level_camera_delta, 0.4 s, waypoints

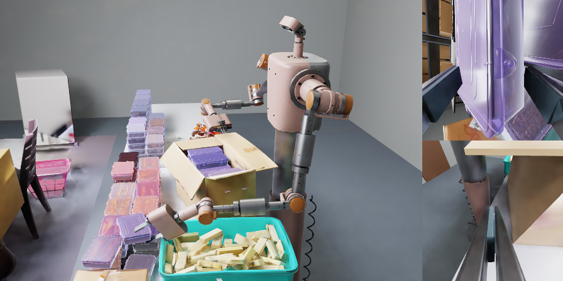R 82 770 2160, 39 47 -79, -90 1 -44, 0. L -262 899 1397, -85 52 11, 53 83 19, 67. Camera 1029, 0 34 94, 100 0 0

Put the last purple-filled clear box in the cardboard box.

R500499500499499500500 L495475497500500500453
